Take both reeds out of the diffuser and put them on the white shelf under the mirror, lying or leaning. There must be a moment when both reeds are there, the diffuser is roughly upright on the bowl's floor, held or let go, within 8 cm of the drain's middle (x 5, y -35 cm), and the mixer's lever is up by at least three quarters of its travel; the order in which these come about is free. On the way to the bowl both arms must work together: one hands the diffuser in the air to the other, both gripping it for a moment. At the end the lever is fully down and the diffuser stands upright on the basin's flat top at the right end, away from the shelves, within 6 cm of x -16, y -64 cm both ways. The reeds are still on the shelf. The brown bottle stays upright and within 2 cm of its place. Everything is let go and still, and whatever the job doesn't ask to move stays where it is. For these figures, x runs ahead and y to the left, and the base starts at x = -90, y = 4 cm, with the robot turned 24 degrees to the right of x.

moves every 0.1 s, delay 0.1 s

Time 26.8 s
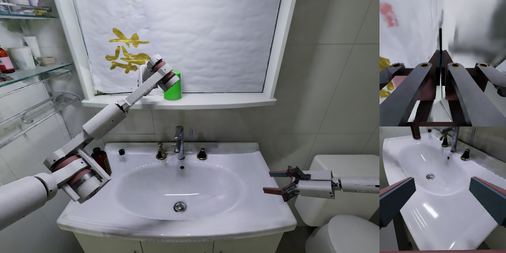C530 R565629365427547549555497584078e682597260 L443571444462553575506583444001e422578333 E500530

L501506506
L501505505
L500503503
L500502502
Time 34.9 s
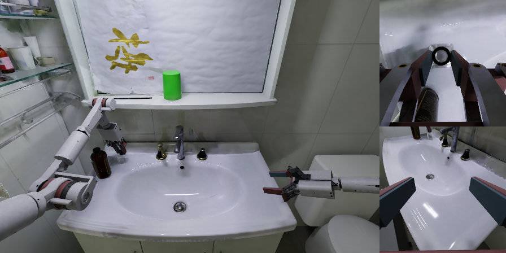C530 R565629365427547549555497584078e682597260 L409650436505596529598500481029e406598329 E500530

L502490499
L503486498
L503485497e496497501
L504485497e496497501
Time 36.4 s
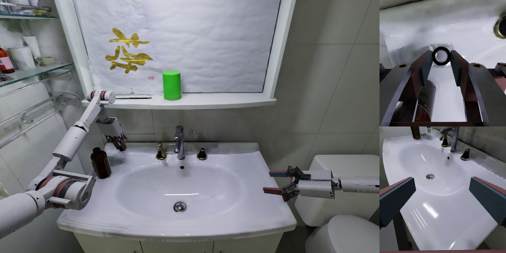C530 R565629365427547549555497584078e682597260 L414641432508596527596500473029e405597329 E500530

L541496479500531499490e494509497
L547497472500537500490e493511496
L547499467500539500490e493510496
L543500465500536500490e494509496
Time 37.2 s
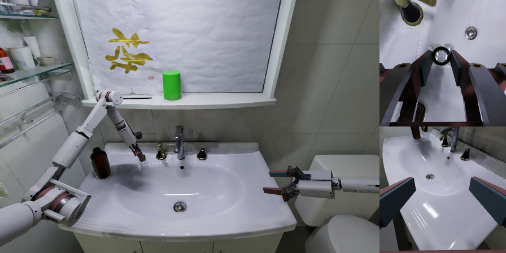C530 R565629365427547549555497584078e682597260 L443640411527596512546498411029e402603327 E500530

hold
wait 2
L528496486500512500490e508499501
L585489451501538500490e527498502
L620484419501557500490e542497501
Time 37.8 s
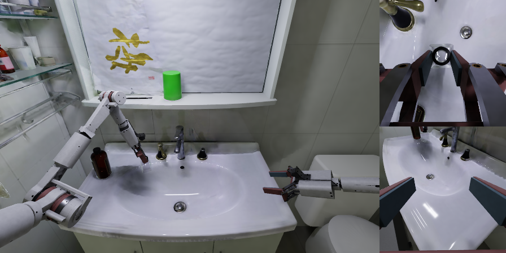C530 R564629365427547549555497584078e682597260 L458638402529596505522499402029e406603328 E500530

L594487426501547500490e536497500
L539494466501520500490e516499499
L507499494501503500490
hold
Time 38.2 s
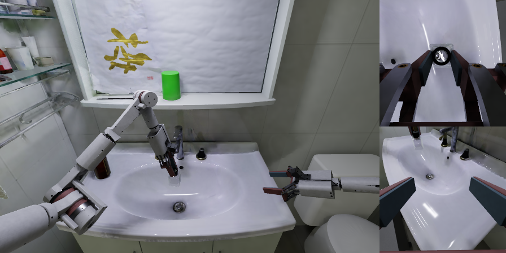C530 R565629365427547550555497584078e682597260 L482635383529596494480500402029e415602327 E500530

hold
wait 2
R497500502500499499500e498501505
R490500509501497498500e493504516
R479501517502495496500e485509530
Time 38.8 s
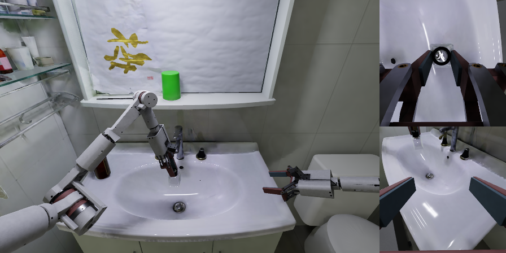C530 R563629366427548549553496584078e680599265 L482635383529596494480500402029e415602327 E500530

R468501524502493495500e476514543
R457500528502492495500e466517552
R447501530502491495500e455520557
R438502529502491495500e445523558
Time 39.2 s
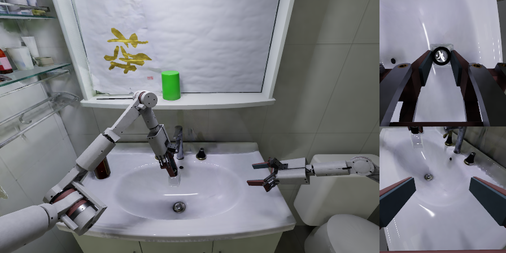C530 R548631378427553542543489590078e666605283 L482635383529596494480500402029e415602327 E500530

R431502526500491496500e435524556
R426504519498491497500e427523550
R423505511496492498500e423522543
R423507501494492498500e421519534
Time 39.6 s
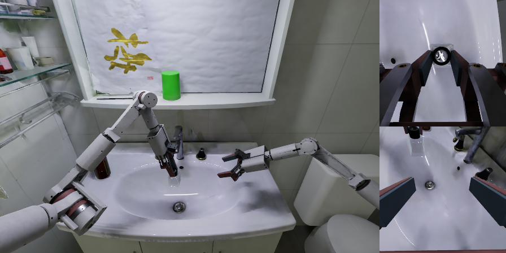C530 R519634388426559532531489594078e639614304 L482635383529596494481500402029e415602327 E500530

R427509493493492498500e424516525
R434509487493492499500e431513517
R444508484493493499500e442509510
R458506484494495499500e456506505
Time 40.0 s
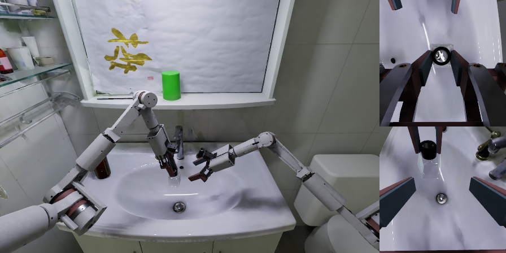C530 R493638384425564517520498598078e613620313 L482635383529596495481500402029e415602327 E500530

R475503489497497500500e474503502
R490500495e490501500
hold
hold
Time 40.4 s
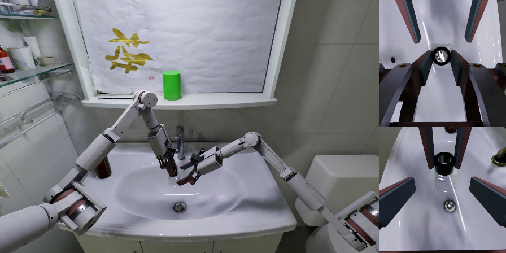C530 R486639381424564513518500598078e604622314 L482635383529596494481500402029e415602327 E500530

hold
hold
R498502501500500500486
R496505501500500500486
R495506501500500500489
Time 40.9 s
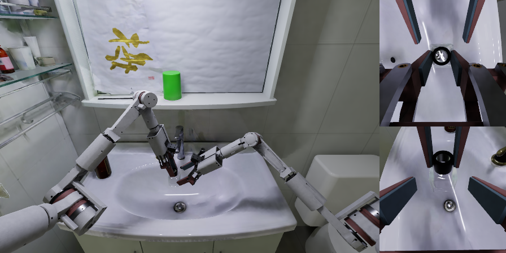C530 R486640382424564513518500598066e603622313 L482635383529596494481500402029e415602327 E500530

R495505501e484509494
R496504501e482511493
R495503499
R497502500
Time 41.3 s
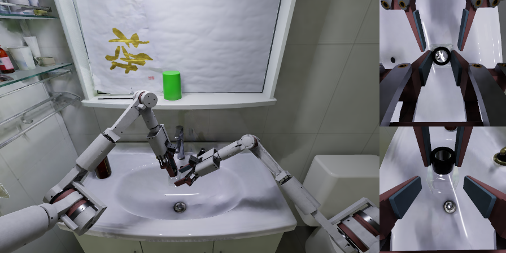C530 R484642382425564514518500598064e599625312 L482635383529596494481500402029e415602327 E500530

R497503500
R497503500e488505496
R497503501e486507495
R496502500
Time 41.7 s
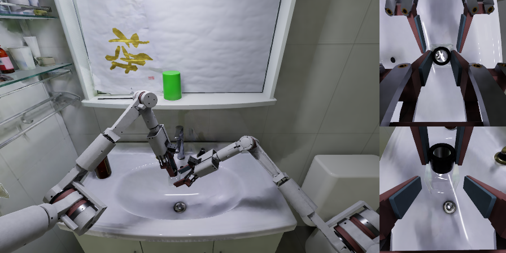C530 R483644383425564514518500598064e597627311 L482635383529596494481500402029e415602327 E500530

R497502500
R497502500
R498502500e490504497
R498502500e488505496
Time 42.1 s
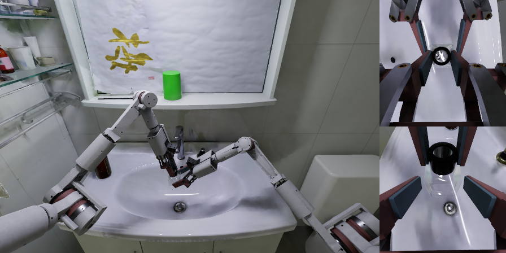C530 R482645383425564514518500598064e594628310 L482635383529596494481500402029e415602327 E500530

R496501500
R496502501
R497502500
R498501500
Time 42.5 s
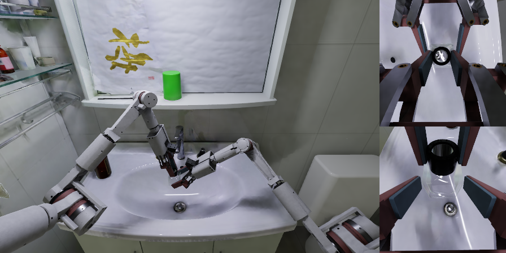C530 R481646383424564513518500598064e591629309 L482635383529596494481500402029e415602327 E500530

Re491503497
R499500500e489503496
R498499499499500500468
R499499500499500500468
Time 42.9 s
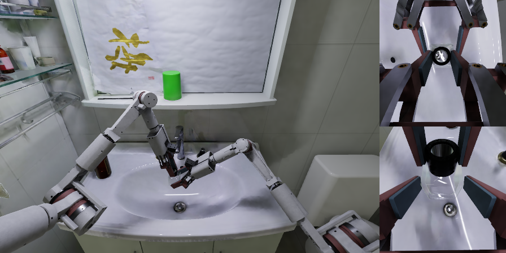C530 R480646383424564513518501598056e589630308 L482635383529596494481500402029e415602327 E500530

R500500500500500500477
R500500500500500500488
R500500500500500500488
R500499500500500500488
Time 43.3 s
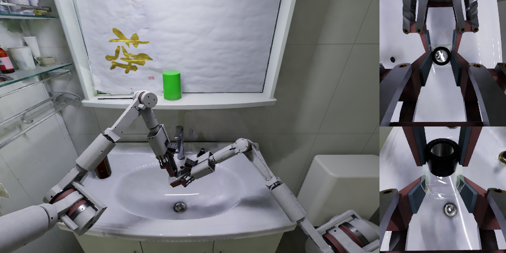C530 R481646383425564513518500598045e589630308 L482635383529596495481500402029e415603327 E500530

hold
hold
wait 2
L500499500500500501516
L500499500500500500516
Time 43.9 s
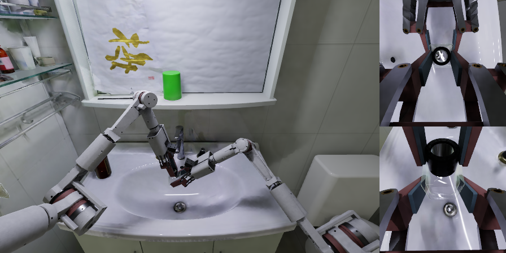C530 R481646383425564513518500598045e589630308 L482635383529596495481500402030e415602327 E500530

L500499500499500500513
hold
hold
hold
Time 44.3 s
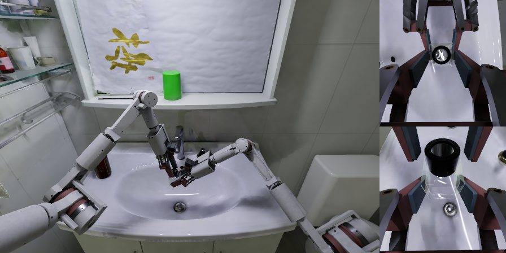C530 R481646383425564513518500598045e589630308 L482635383528596494481500402043e415602328 E500530

hold
L499498500
L499497500
R500500500 L498493500
R500501500 L497490500
R500503501e493503496 L497488502501498499500
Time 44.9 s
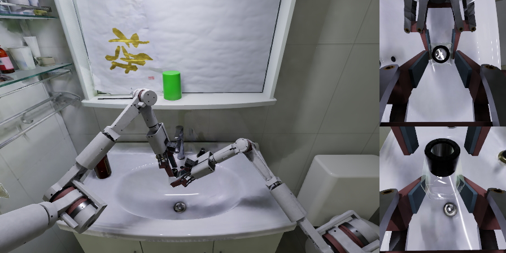C530 R481647383425565513518500598045e588630307 L481633383528596494480500402043e414601328 E500530

R500506501e492504495 L498488503502496498500e489499501
R500509501 L499490505504492495500e485507498
R501512502500500499490 L499491507506488494500
R501513502 L500493507506486493500
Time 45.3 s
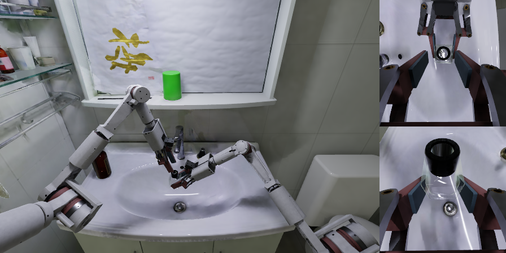C530 R481651384425565513518501598045e587632306 L481628385534594503493506400043e411604327 E500530

R501513502500500499490 L501493507507486492500
R501514502 L500494507507486491500
R501513503499500499490e493503496 L500494507507486491500
R501513502e492503496 L501494507507485492500
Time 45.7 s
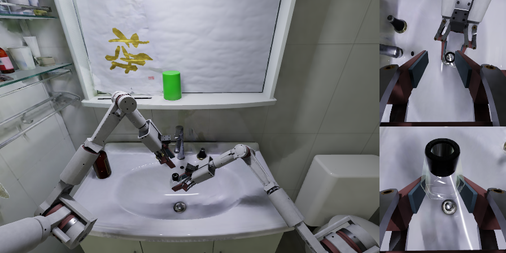C530 R482656385426566513518500598045e586633305 L481625389544587521516516403043e408614322 E500530

R500512502 L501494506506485492500
R501514502500500499490 L501494506506485491500e495521486
R502514503 L501494507507485491500e496521485
R502513503500501499490 L500494507507486492500
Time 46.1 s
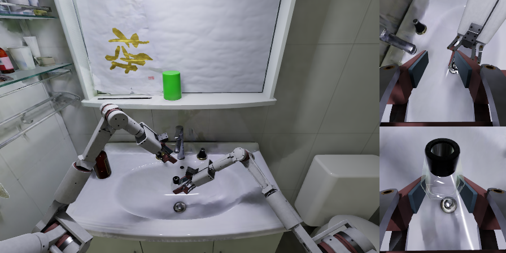C530 R482662386427567513518500598045e585634304 L481621393547578541541522412043e407624316 E500530

R501513502 L502494506507486492500
R501514502 L502494506507486492500
R501514502499500499490 L502495506506486492500
R501513502 L502496507506485492500
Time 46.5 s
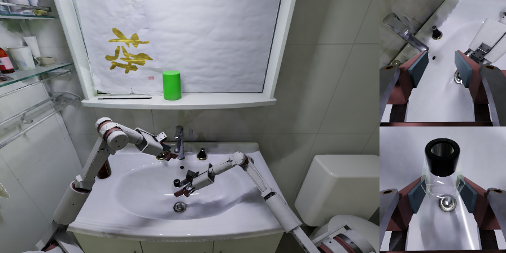C530 R483668387428568513519501598045e584635303 L481618396545567559562524426043e409633308 E500530

R501513502 L503497508507485492500
R501514502500500499490 L503499510507486492500e505516483
R501514502e493501497 L503500511506486492500e503514484
R501513502e493501497 L502501511506485492500
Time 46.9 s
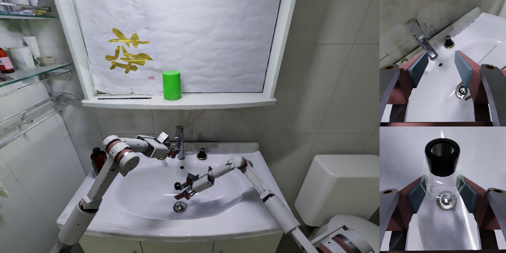C530 R483674388429569513518500598045e583635303 L481616401537554575581521445043e413640301 E500530

R500512502499500499490 L503501511506486492500
R501507501 L503503506503492496500e499505493
R500507501 L503502506503493496500e496503497
R501510502 L500499510506489494500
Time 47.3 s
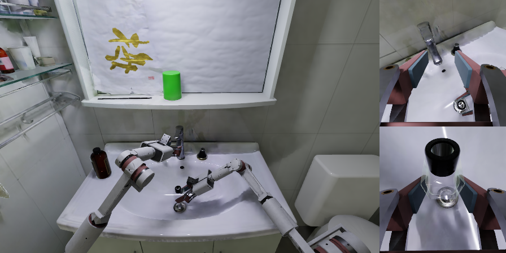C530 R484678389429570512518501598045e582635302 L482616405529545585590517461043e416644296 E500530

R501508501 L501502507504491495500
R501507501 L503502506503492496500e501501498
R500508501 L501500508504491495500e498498502
R501508501500500499490 L501500507504492496500
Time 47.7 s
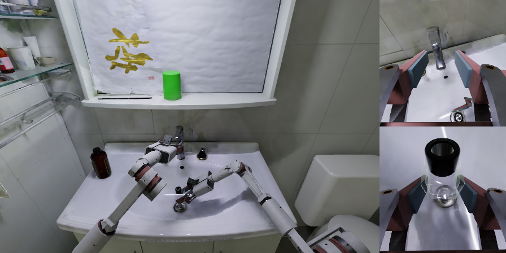C530 R484681390429570513519501598045e581635302 L483616409520537591596511475043e418645294 E500530

R501505501 L501500505502495498500
R500504501 L502500504502495498500e498497504
R500505501 L501500505503494497500e496496506
R501506501 L501500505503494497500
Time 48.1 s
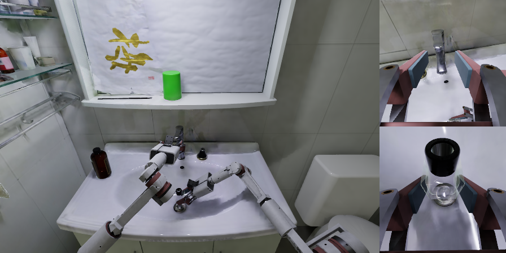C530 R484684390430570513519501598045e581635302 L483616410513533594598507484043e419645294 E500530

R501505500 L501500505502495497500
R500504500 L501500504502495498500e500496505
R500503500 L500500503501497499500e494495508
R501503501 L501499503501498499500
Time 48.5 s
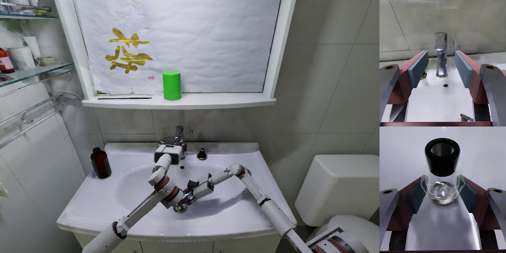C530 R485685390430570513519501598045e581635302 L483616412508530595599504491043e420644294 E500530

R501503501 L500499503502497498500
R501503500 L501500502502497499500
R500504500 L500500502501497499500e497495506
R500504501 L501500502501497499500e496494508
